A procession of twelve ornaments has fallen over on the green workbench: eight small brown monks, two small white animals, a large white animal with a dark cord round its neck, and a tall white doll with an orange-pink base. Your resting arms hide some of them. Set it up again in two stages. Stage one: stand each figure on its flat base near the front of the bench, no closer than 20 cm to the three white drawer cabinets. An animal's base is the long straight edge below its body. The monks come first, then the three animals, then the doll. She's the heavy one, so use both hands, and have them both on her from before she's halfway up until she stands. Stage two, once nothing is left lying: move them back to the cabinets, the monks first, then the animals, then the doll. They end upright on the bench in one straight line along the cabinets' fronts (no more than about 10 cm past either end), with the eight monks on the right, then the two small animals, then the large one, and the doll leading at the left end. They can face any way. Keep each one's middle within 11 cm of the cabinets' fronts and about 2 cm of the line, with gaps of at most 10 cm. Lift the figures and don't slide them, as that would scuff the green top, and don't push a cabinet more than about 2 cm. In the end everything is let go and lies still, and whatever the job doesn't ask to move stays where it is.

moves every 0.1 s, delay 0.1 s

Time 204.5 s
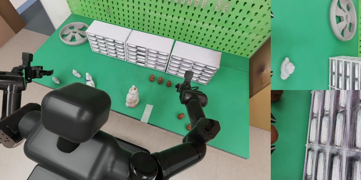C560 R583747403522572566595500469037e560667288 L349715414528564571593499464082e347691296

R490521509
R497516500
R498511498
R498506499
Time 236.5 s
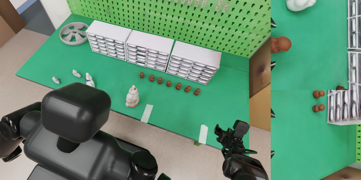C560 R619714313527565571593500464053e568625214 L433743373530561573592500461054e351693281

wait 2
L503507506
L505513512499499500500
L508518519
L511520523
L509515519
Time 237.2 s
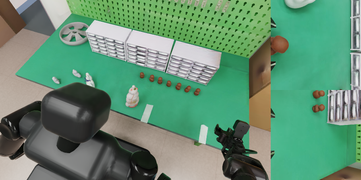C560 R619714313527565571593500464053e568625214 L435750379530562572593500462054e355697284

L506508513
L504503507
L502502503
L502501501500500500460
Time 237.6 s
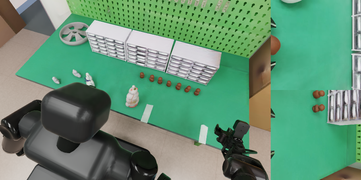C560 R619714313527565571593500464053e568625214 L436753383530562573593500462054e358699287

L501501500500500500460
L501500500500500500460
L500500500500500500466
L500500500500500500466
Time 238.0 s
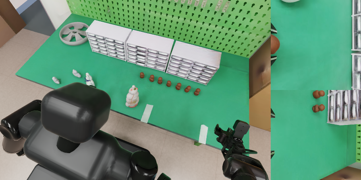C560 R619714313527565571593500464053e568625214 L437753383530562573593500462036e358699288

L500500500500500500466
L500493500
L500486500
L500481501
L499481501
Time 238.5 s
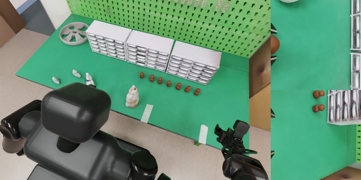C560 R619714313527565571593500464053e568625214 L437749383530562572593499462036e358699288

L499488501
L498495502
L498499501
hold
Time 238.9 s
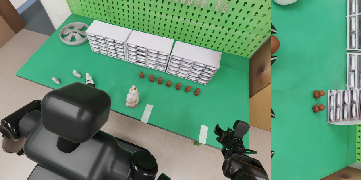C560 R619714313527565571593500464053e568625214 L437746383530562573593499462036e358699289

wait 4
L509498508500502500490
L518496516500504500490
L532492531500507500490
L543491540500509500490
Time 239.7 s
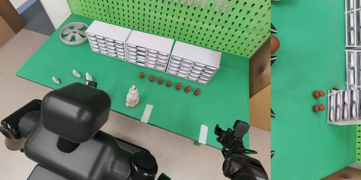C560 R619714313527565571593500464053e568625214 L443746388533564569590500457036e362701297

L548488548502510499490
L549489547501511499490
L548492547501511500490
L549493547502510499490
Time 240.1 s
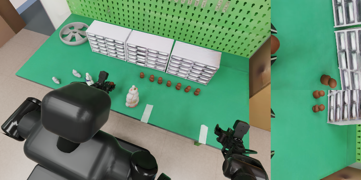C560 R619714313527565571593500464053e568625214 L461743406544563564582500443036e375703318

L549496546501510499490
L549498545501511500490
L548499546502511500490
L548502545501510499490
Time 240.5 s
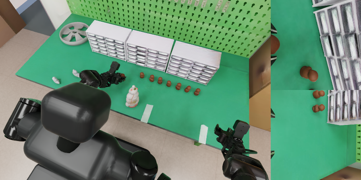C560 R619714313527565571593500464053e568625214 L480744424554562557572500431036e390698336

L542507539501509499490
L536510533501507500490
L521515519501504501490
L510515507
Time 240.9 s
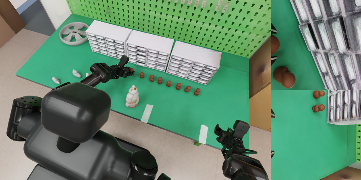C560 R619714313527565571593500464053e568625214 L494748437560561552565500424036e405691347

L503513501
L503508499
L503501500
L503500499
